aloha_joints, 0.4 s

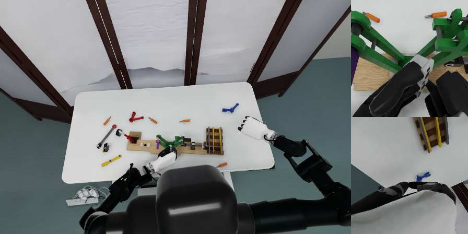R joints 40 -85 27 97 -130 -26 24, 391 -347 220, 35 -2 -94, 49 86 17, 0, tips -17 148 181, -14 172 188, -25 143 149, -46 148 144, -68 151 138. L joints -8 11 -50 -96 -126 21 -14, 372 22 59, 70 -8 -71, -12 -99 0, 16, tips 44 121 189, 45 179 195, 49 130 149, 69 135 140, 89 138 130. Camera -7 12 1143, 47 -3 -88, -7 -100 0
[-0.146, 0.186, -0.868, -1.674, -2.191, 0.361, -0.246, 0.17, 0.044, 0.121, 0.189, 0.045, 0.179, 0.195, 0.049, 0.130, 0.149, 0.069, 0.135, 0.140, 0.089, 0.138, 0.130, 0.703, -1.484, 0.473, 1.696, -2.264, -0.450, 0.413, 0.00, -0.017, 0.148, 0.181, -0.014, 0.172, 0.188, -0.025, 0.143, 0.149, -0.046, 0.148, 0.144, -0.068, 0.151, 0.138]

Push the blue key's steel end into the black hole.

[-0.143, 0.186, -0.864, -1.662, -2.185, 0.367, -0.233, 0.00, 0.044, 0.121, 0.189, 0.045, 0.179, 0.195, 0.049, 0.130, 0.149, 0.069, 0.135, 0.140, 0.089, 0.138, 0.130, 0.703, -1.484, 0.473, 1.696, -2.264, -0.450, 0.413, 0.00, -0.017, 0.147, 0.182, -0.014, 0.171, 0.188, -0.025, 0.143, 0.149, -0.046, 0.148, 0.144, -0.068, 0.151, 0.138]
